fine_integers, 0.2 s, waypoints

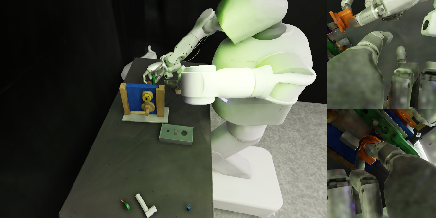R 486 -109 163, 14 90 -40, -98 18 7, 9, tips -46 -82 194, -45 -99 194, -29 -73 101, -9 -76 96, 11 -84 87. L 393 -138 153, 73 -67 -10, -47 -40 -78, 18, tips -43 82 193, -43 109 193, -23 80 98, -2 81 92, 15 86 84. Camera 364 727 826, 4 -70 -72, -100 -5 0
48603,-10880,16348,-13158,16579,9383,937,-4580,-8235,19375,-4455,-9873,19375,-2907,-7335,10076,-887,-7646,9593,1056,-8448,8702,39336,-13786,15344,-15294,16553,-20233,1846,-4256,8239,19338,-4293,10916,19286,-2308,7987,9812,-226,8108,9239,1494,8578,8401

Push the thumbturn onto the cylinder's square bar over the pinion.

48604,-10310,16351,-13172,16568,9379,0,-4596,-8194,19397,-4436,-9823,19350,-2908,-7337,10075,-889,-7650,9589,1055,-8450,8701,39287,-13837,15323,-15282,16563,-20284,2033,-4235,8299,19311,-4283,10888,19275,-2315,7998,9799,-226,8107,9240,1494,8578,8400
